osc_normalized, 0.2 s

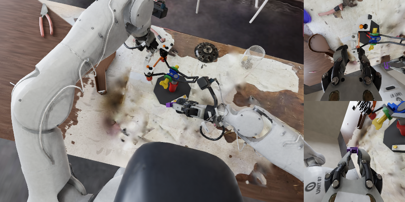R 378 -15 215, 14 93 -35, 50 -37 -78, 21. L 568 129 266, 20 -15 -97, -38 -92 6, 29. Camera 159 27 868, 31 7 -95, 22 -98 0

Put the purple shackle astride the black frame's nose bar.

[0.110, -0.072, 0.061, 0.141, 0.109, -0.150, 1.00, 0.000, 0.000, 0.000, 0.000, 0.000, 0.000, 0.51]
